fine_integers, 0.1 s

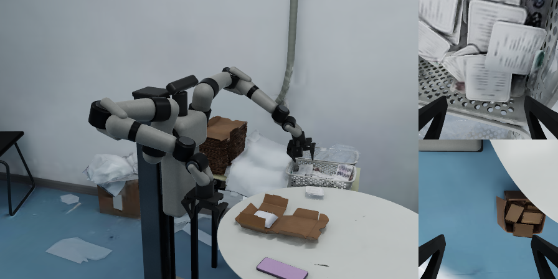R 318 -328 125, -4 3 -100, 100 1 -4, 89. L 399 458 59, 19 22 -96, -96 -16 -23, 78. Base. Camera 946 -1457 865, -45 83 -34, 88 48 0
31826,-32813,12462,-21778,-21993,130,8894,39940,45808,5924,-21925,18112,-141,7770,0,0,0

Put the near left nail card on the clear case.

31830,-32803,12450,-21774,-21996,136,8894,39918,45857,5700,-21885,18148,-200,7902,0,0,-1
